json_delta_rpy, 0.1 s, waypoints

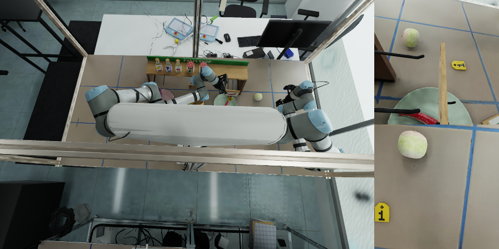R 354 -744 226, -5 3 -100, 10 -99 -4, 88. L 468 -276 220, -18 -64 -75, -98 3 20, 7. Camera -233 23 1540, 29 2 -96, 4 -100 -1

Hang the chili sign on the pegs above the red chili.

{"left": {"position": {"x": -1.3, "y": -10.1, "z": -0.5}, "grip": 0.00}}
